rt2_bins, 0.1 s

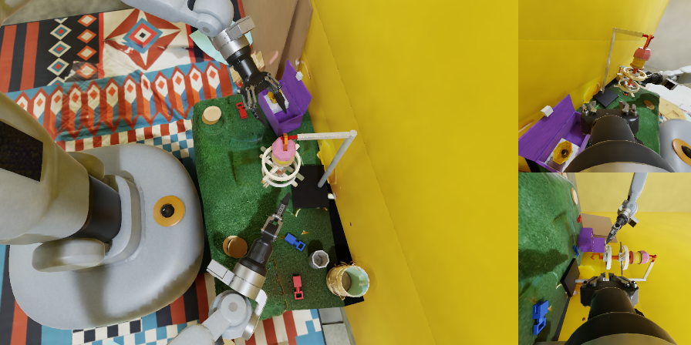R 527 -73 152, 62 79 2, 0 -2 100, 11. L 545 145 161, 38 -75 -54, -83 -54 16, 72. Camera 422 -247 848, 7 34 -94, 98 -19 0

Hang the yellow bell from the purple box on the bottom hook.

0 128 128 128 128 128 128 232 129 138 126 135 136 152 117
